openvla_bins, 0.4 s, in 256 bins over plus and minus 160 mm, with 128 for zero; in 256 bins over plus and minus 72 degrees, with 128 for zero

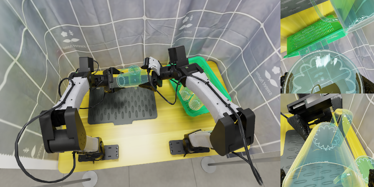R 10 -78 704, -88 8 48, 11 -92 37, 94. L -89 -64 760, 84 -5 54, -8 -100 4, 71. Camera 839, 0 -45 -89

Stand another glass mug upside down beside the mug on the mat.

162 128 117 120 136 133 254 99 131 141 146 120 140 163
